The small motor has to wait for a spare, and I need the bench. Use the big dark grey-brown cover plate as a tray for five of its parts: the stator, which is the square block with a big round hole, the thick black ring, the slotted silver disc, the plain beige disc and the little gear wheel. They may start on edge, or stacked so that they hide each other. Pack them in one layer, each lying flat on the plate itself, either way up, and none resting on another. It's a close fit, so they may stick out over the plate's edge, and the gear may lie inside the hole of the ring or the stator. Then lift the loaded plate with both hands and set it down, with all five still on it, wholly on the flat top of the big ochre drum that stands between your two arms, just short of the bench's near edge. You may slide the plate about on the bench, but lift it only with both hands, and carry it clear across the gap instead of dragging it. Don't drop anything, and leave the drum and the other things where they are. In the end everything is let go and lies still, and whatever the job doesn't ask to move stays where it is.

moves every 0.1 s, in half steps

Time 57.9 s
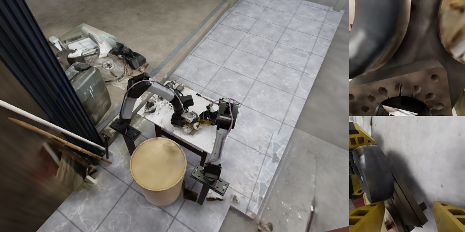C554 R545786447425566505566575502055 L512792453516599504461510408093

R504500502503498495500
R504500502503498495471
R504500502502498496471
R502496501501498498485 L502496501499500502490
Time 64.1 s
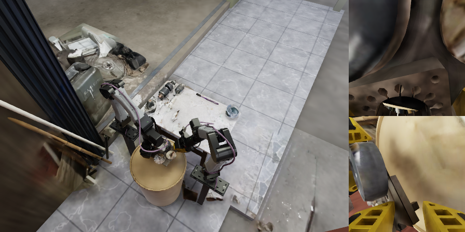C554 R502777389423562483562578506032 L466780389505600492474494404092

R457492482514504499500 L469502481517490489490
R463492489513506498500 L474502489519490490490
R472502501515506497500 L485514503523492490490
R482512509516508495500 L495528513527492487490
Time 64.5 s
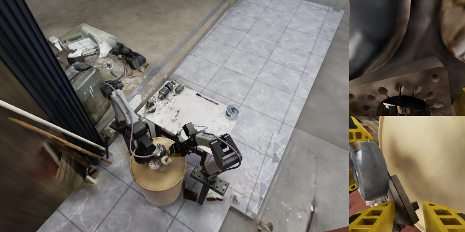C554 R495778382424562482561578510032 L459781381506599491477492403092

R494524520517510493500 L506542528531494485490
R500530525518512491500 L513550536532496483490
R504532531519512490500 L515554544534498482490
R505534534520514488500 L515558549535498480490
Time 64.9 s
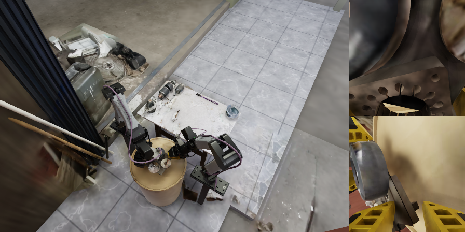C554 R494782380424563483562577514032 L459786379507600494478496402092

R505530537519514490500 L514554550533498481490
R507526538516514491500 L515548553532500483490
R506520539514514491500 L512540554529500484490
R506518539513514493500 L511536556528500485490
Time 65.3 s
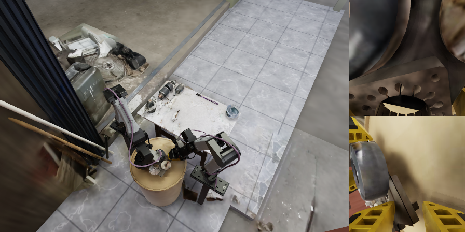C554 R495786380425565485563576516032 L459790378508600496479498402092

R506512539513514493500 L511528556528500485490
R505506537511512492500 L512524554528500485490
R505502534511512492509 L512520554528502485490
R505500534510512494500 L511518556528502485490
